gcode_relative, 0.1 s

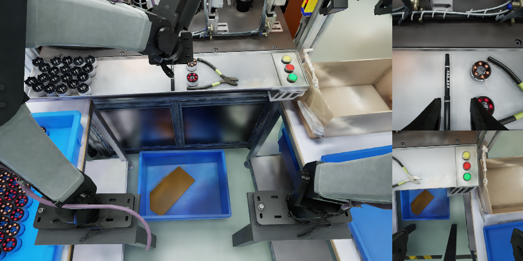R 272 -273 311, 46 1 -89, 0 -100 -1, 90. L 380 48 116, 66 -2 -75, 2 -100 4, 25. Camera -96 1 557, 48 -2 -88, -2 -100 1

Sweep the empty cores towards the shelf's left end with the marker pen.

T2 G91 G1 X-6.9 Y-0.1 Z-0.7 A0.1 B0.3 C-0.1 S25.1
